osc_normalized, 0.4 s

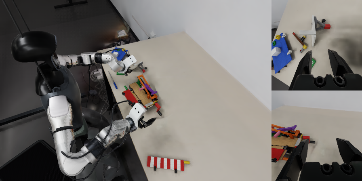R 332 -217 163, 93 21 -29, 22 -97 1, 55. L 396 171 81, 60 40 -69, 17 -91 -38, 31. Camera 117 -545 792, 26 58 -77, 92 -40 0

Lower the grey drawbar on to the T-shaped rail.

[0.002, -0.002, 0.006, -0.001, -0.005, -0.002, -0.38, 0.047, 0.038, -0.029, 0.166, 0.017, 0.043, 0.25]
